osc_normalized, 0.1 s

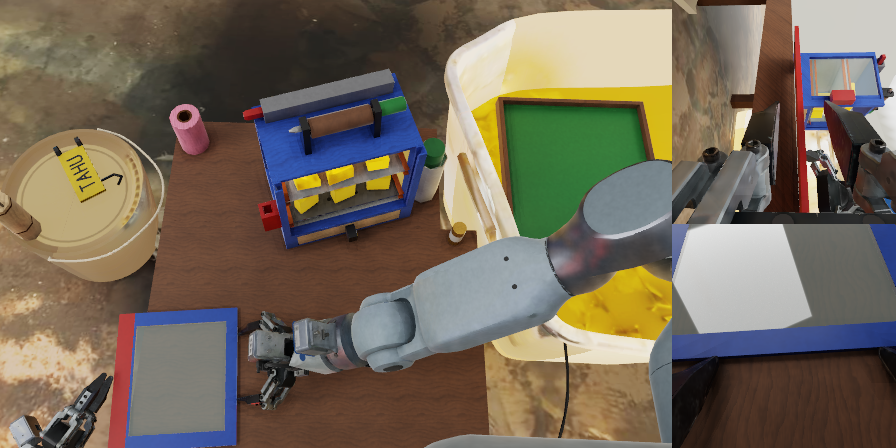R 256 243 3, -7 77 -64, 100 9 0, 101. L 226 455 3, 89 -45 0, 0 0 100, 29. Camera 94 79 969, 40 1 -92, 4 -100 0

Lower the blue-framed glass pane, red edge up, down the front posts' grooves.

[0.002, -0.019, 0.059, 0.000, 0.000, 0.000, -1.00, 0.024, -0.038, -0.001, 0.001, 0.001, -0.006, 0.56]
